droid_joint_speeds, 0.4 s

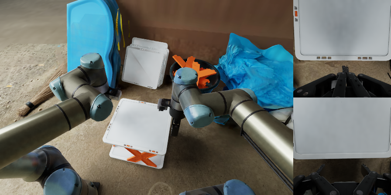R joints 103 -112 126 -104 -90 114, 278 -105 204, -1 0 -100, 99 -17 -1, 88. L joints 53 -113 125 -103 -90 -117, 335 225 218, 0 0 -100, -98 17 0, 0. Camera -126 4 853, 67 4 -74, 6 -100 0

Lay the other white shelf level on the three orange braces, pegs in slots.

[0.01, 0.03, 0.05, -0.07, 0.00, 0.01, 0.00, -0.01, 0.02, 0.05, -0.07, 0.00, -0.01, 1.00]
